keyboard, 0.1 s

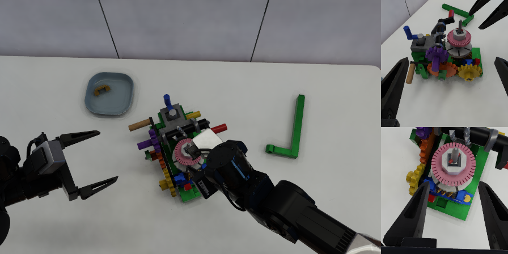R 24 710 212, -45 71 54, 77 0 64, 55. L -171 642 198, 86 27 43, 43 4 -90, 97. Camera 894, 0 93 38, 100 0 0

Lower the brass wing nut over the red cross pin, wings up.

R> d7 r12 s5 i2 j2 L> a3 f6 w10 q1 j3
